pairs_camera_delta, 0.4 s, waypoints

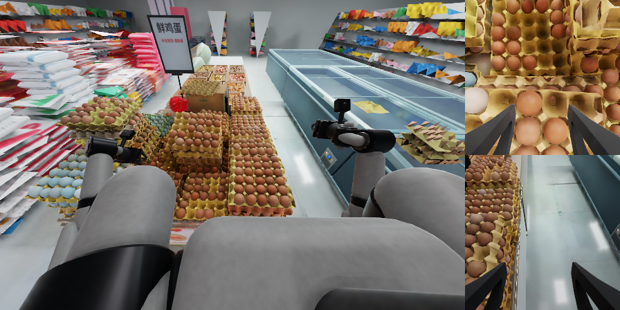R 381 -123 565, 7 -36 93, 100 7 -5, 59. L -447 13 630, 4 15 99, 100 4 -5, 48. Base. Camera 738, 1 -70 -72

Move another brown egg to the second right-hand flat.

R: grip=+1 | L: position x=-67 y=+68 z=+19 rotation rx=-6.9 ry=-1.0 rz=-1.4 grip=-1 | base forward=+0 left=+0 turn_left=+0.0
